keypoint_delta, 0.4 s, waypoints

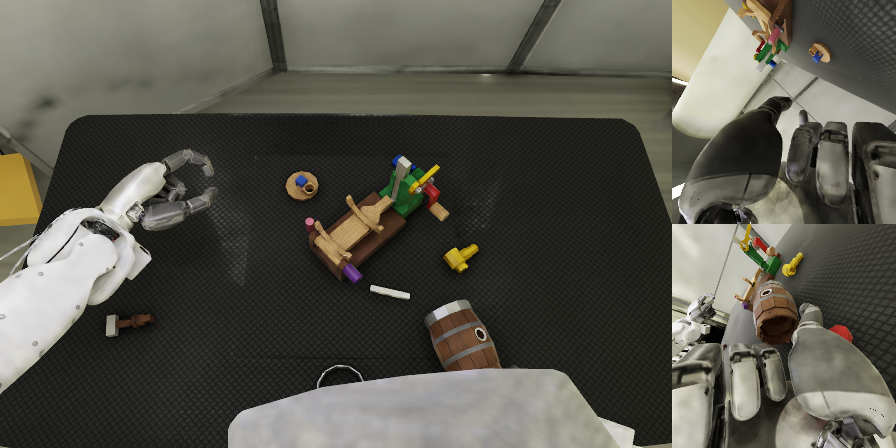R 225 723 80, -34 8 94, 94 0 34, 93, tips -56 -45 201, -53 -153 200, -18 -77 99, 1 -78 93, 19 -85 82. L -197 637 371, 82 49 28, -31 -2 95, 21, tips -45 83 195, -43 111 195, -21 74 101, -1 77 95, 18 83 84. Camera 786, 0 91 42, 100 0 0

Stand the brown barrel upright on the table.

R489502534494501497502501502t500500500i500501500 L500500500498500504501500496t500500500i500500500l500500500
